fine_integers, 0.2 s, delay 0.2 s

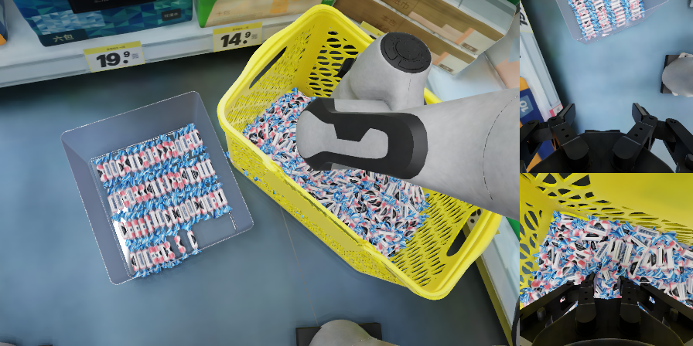R 435 -294 78, 0 0 -100, -45 -89 0, 32. L 325 317 316, 0 2 -100, -100 0 0, 85. Camera 168 -22 830, 24 -17 -96, -4 -99 16
43547,-29386,7773,30555,-7303,-8,3158,32544,31683,31628,-22170,22102,269,8495

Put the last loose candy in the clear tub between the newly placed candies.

43646,-29110,7377,30502,-7565,-45,3159,32543,31681,31625,-22170,22103,269,8494
